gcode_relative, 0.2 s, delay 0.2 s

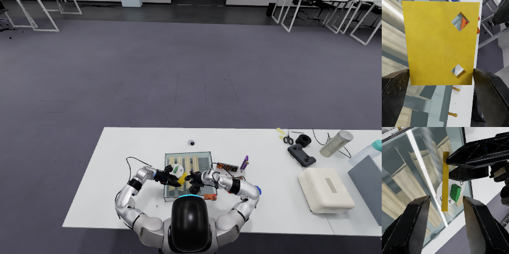R 244 0 189, 24 56 -79, 26 75 61, 29. L 260 54 133, -12 -87 -48, -77 -23 60, 58. Camera -108 13 1027, 65 -3 -76, -3 -100 2

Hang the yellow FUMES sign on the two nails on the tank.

T1 G91 G1 X2.5 Y4.9 Z-7.8 A0.0 B0.0 C0.0 S28.6
T2 G91 G1 X0.0 Y0.0 Z0.0 A0.0 B0.0 C0.0 S16.3
